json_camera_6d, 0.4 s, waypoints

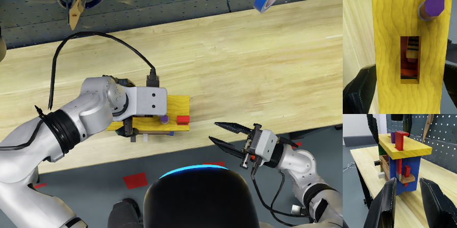R 90 36 920, -93 -37 6, 38 -91 15, 26. L -71 -3 908, 25 17 95, 0 99 -17, 70. Camera 1029, 0 -17 -99
{"right": {"position": [0.090, 0.036, 0.920], "rotation": [0.005, -0.165, -0.986, 0.379, -0.912, 0.154], "gripper": 0.026}, "left": {"position": [-0.071, -0.003, 0.908], "rotation": [0.968, -0.044, -0.248, 0.001, 0.985, -0.172], "gripper": 0.070}}

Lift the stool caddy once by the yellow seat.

{"right": {"position": [0.090, 0.036, 0.920], "rotation": [0.005, -0.164, -0.986, 0.381, -0.912, 0.154], "gripper": 0.026}, "left": {"position": [-0.067, -0.013, 0.870], "rotation": [0.964, -0.042, -0.264, 0.002, 0.988, -0.152], "gripper": 0.028}}
